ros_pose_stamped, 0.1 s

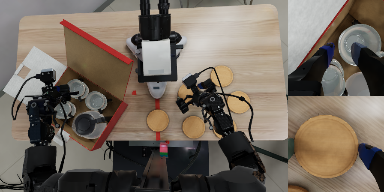R 285 -129 25, 34 26 -91, 58 -82 -2, 93. L 289 372 129, 48 5 -87, 10 -99 0, 26. Camera 143 -4 926, 14 7 -99, 1 -100 -7
right_pose: {position: {x: 0.2848, y: -0.1293, z: 0.0252}, orientation: {x: -0.931, y: -0.293, z: -0.204, w: 0.074}}
right_gripper: {position: 0.0935}
left_pose: {position: {x: 0.2888, y: 0.3716, z: 0.1291}, orientation: {x: -0.967, y: -0.049, z: -0.251, w: 0.014}}
left_gripper: {position: 0.0259}

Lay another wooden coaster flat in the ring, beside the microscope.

right_pose: {position: {x: 0.3218, y: -0.1416, z: 0.0278}, orientation: {x: -0.938, y: -0.273, z: -0.205, w: 0.066}}
right_gripper: {position: 0.0833}
left_pose: {position: {x: 0.2888, y: 0.3715, z: 0.1292}, orientation: {x: -0.967, y: -0.050, z: -0.251, w: 0.014}}
left_gripper: {position: 0.0254}
